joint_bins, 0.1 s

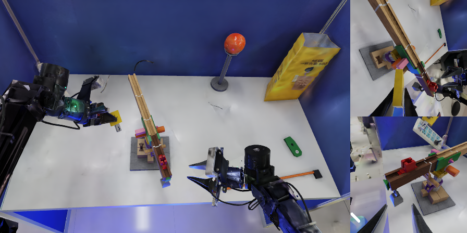R joints 13 55 35 -17 -57 -35, 223 -107 203, 24 91 -34, 97 -25 0, 30. L joints -11 96 101 -67 41 -8, 364 120 270, 19 -71 -68, -28 -70 65, 8. Camera -2 9 853, 54 -10 -84, -6 -99 8

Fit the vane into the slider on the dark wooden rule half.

128 128 128 128 128 128 90 127 117 121 130 131 147 0
